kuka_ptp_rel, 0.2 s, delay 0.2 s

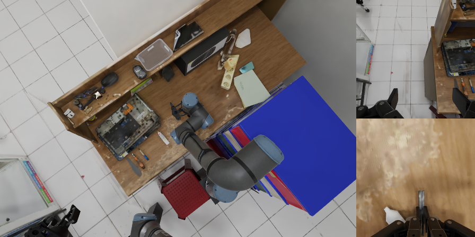R joints -88 -105 -125 -40 90 281, 462 -389 13, 0 1 -100, 99 -17 0, 9. L joints -45 -53 -111 -86 69 41, 374 319 420, 48 -3 -88, -1 -100 3, 87. Camera 291 -187 1345, 13 -10 -99, -60 -80 0

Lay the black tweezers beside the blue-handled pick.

R: PTP_REL {A1 0.06, A2 2.32, A3 1.06, A4 -3.34, A5 0.00, A6 0.06}
R: GRIP(0.2)
